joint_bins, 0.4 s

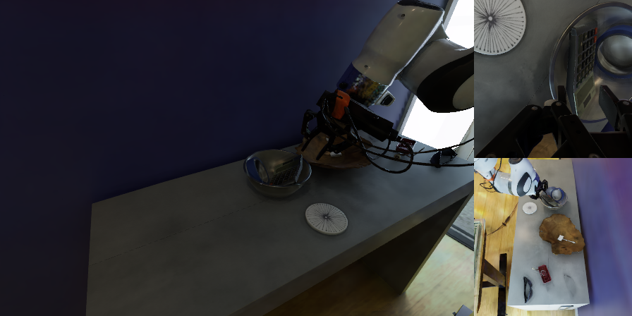R joints 21 21 9 -133 -34 175 120, 500 344 149, 32 20 -93, 78 50 37, 40. Camera 162 782 458, 72 -44 -53, -53 -85 -1

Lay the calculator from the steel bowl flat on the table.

137 151 117 146 123 134 131 116
